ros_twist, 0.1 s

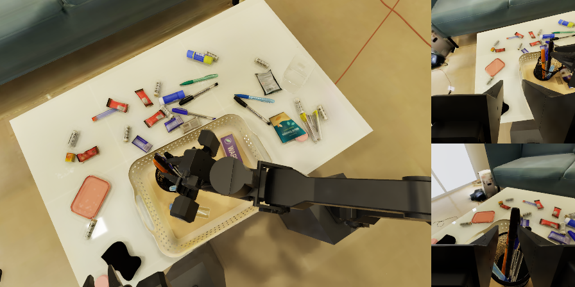R 294 109 152, 65 67 -36, 66 -73 -16, 26. L 170 261 267, 71 5 -70, -8 -99 -14, 26. Camera 178 60 651, 22 -13 -97, -50 -86 0

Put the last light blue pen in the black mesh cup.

right_twist: {linear: {x: -0.004, y: -0.002, z: 0.010}, angular: {x: 0.00, y: 0.00, z: 0.00}}
right_gripper: {position: 0.027}
left_twist: {linear: {x: 0.000, y: 0.000, z: 0.000}, angular: {x: 0.00, y: 0.00, z: 0.00}}
left_gripper: {position: 0.026}
